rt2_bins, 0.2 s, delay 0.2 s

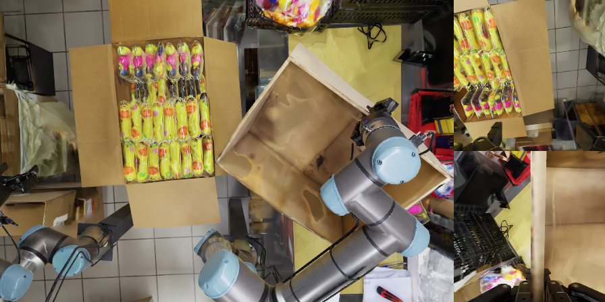R 620 -590 678, 38 -20 -90, -77 46 -43, 13. L 376 391 568, 49 1 -87, 0 100 1, 88. Camera 521 -227 1491, -4 0 -100, 9 -100 -1

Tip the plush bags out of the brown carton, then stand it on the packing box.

0 145 170 99 145 134 116 255 128 128 128 128 128 128 0
